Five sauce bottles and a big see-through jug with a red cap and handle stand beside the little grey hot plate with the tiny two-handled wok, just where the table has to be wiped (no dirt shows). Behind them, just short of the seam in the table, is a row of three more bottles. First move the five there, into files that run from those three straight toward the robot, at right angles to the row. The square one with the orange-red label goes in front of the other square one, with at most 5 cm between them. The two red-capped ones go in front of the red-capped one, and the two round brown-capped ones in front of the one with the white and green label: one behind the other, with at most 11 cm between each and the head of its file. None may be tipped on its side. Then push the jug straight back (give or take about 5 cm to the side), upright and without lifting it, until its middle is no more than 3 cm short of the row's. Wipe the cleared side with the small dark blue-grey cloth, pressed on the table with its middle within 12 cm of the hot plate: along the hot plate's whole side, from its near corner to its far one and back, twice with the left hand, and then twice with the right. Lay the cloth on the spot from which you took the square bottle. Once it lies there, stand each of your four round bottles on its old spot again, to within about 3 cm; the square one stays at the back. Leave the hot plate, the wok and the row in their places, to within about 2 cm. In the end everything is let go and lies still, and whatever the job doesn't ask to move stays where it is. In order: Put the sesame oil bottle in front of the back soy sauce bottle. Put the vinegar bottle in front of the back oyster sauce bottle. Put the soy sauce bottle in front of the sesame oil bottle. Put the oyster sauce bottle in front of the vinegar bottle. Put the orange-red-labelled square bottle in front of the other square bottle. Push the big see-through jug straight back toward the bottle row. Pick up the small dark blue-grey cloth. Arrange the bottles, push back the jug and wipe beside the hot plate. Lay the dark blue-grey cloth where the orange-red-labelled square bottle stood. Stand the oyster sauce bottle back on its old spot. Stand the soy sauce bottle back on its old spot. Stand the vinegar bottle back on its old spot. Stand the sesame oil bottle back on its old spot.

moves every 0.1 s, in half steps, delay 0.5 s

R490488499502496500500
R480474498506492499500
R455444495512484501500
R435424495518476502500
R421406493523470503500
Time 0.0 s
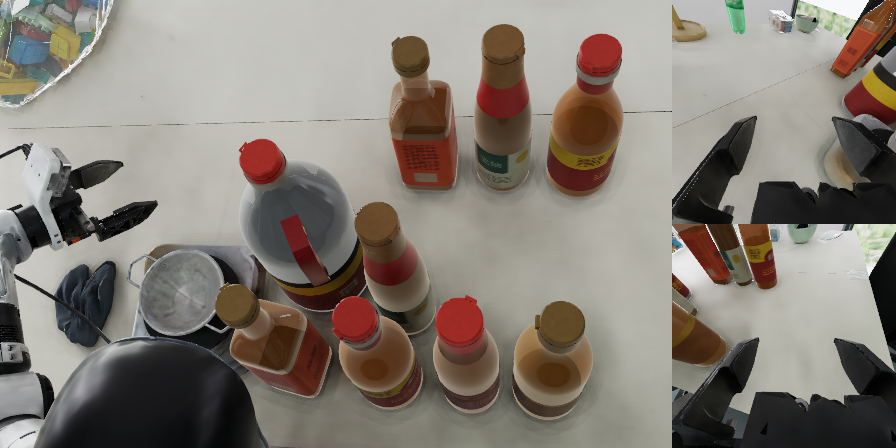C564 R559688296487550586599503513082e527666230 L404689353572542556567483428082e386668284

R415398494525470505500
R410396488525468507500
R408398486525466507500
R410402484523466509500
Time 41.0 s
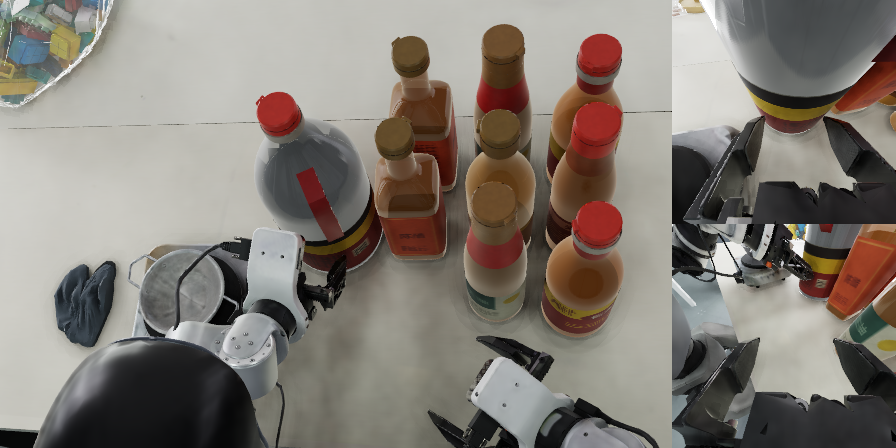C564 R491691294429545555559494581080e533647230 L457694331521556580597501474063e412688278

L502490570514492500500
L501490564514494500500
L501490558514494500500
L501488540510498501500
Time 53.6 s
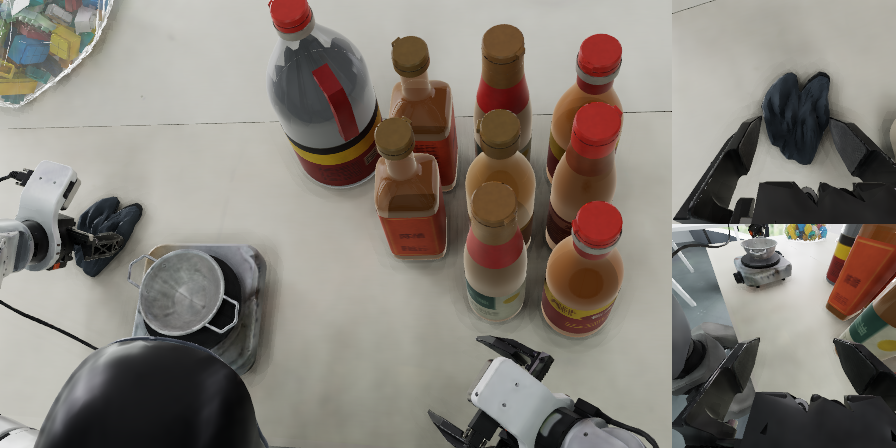C564 R491691294429545555559494581080e533647230 L384705346517588544593500463070e380654284

hold
hold
hold
L502502500500500500514
L502500500500500500513
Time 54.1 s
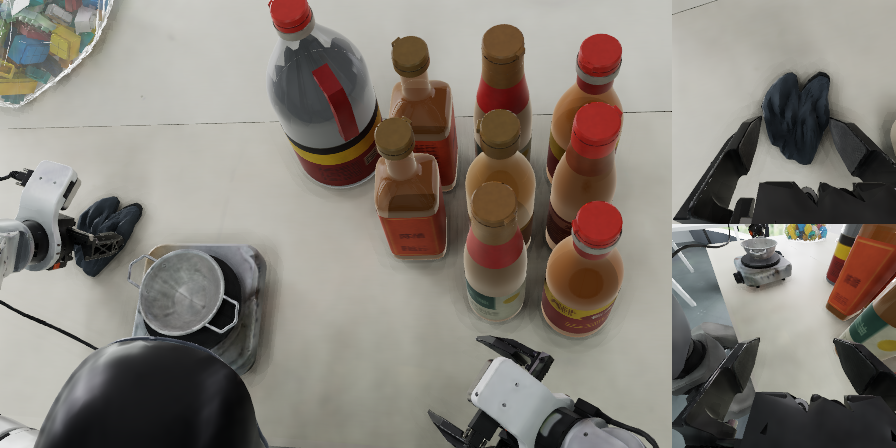C564 R491691294429545555559494581080e533647230 L384705346517588544593501463070e380654284

L503500506500500500510
L501498512
L502500518
L500500518
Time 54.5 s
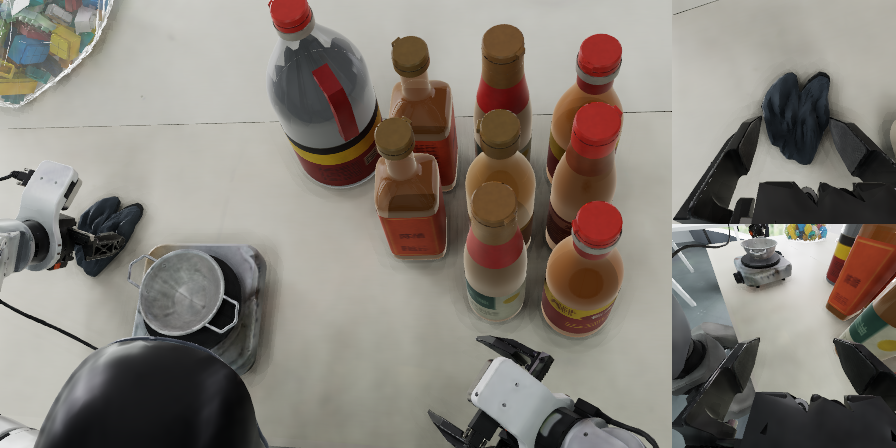C564 R491691294429545555559494581080e533647230 L384705346517588544593501462070e380654284

L497500510498498500469
L494500503498498500469
L492500499500498502479
L494498501500498502479
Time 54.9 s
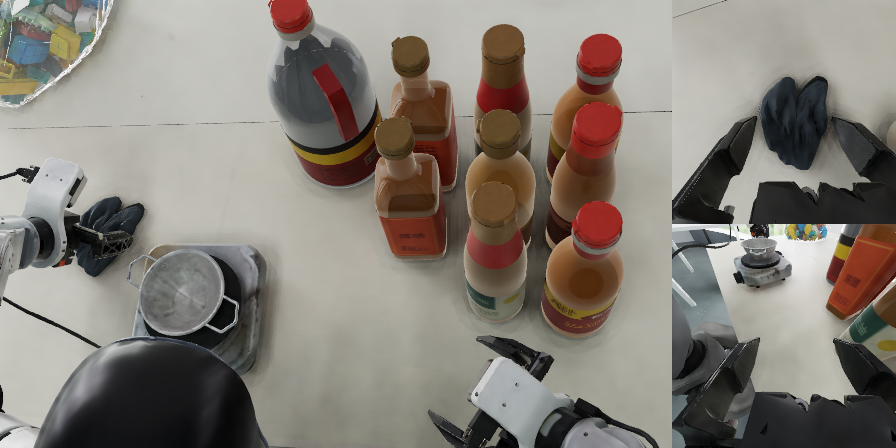C564 R491691294429545555559494581080e533647230 L386706347518588544592500461081e381655284

L496498500500498502479
L496498500
hold
hold
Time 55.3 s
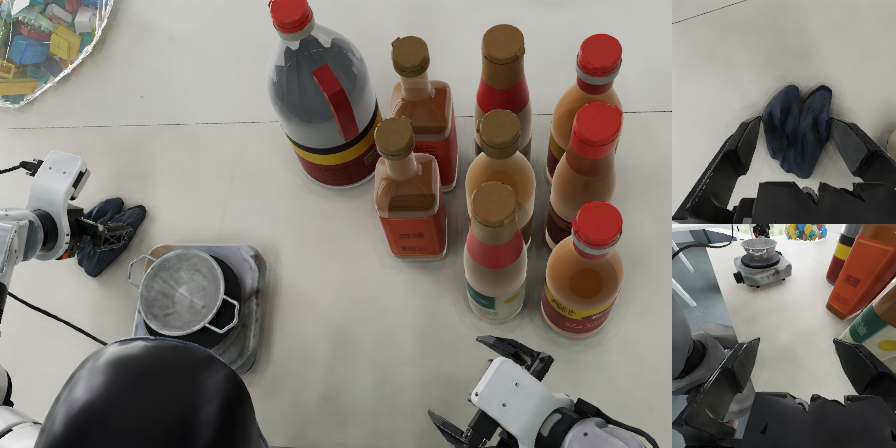C564 R491691294429545555559494581080e533647230 L386706349518588544592500462072e382655287

hold
hold
L502480498
L506460495500502500490
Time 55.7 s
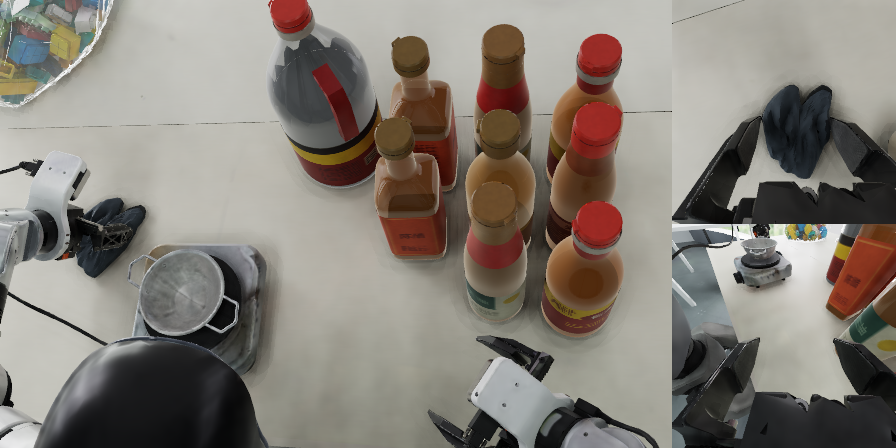C564 R491691294429545555559494581080e533647230 L386706349518588544593500462072e382655287

L533426490502512498490
L563406487501520494490
L588402474499530494490
L601410466497538494490
L607424453498546496490
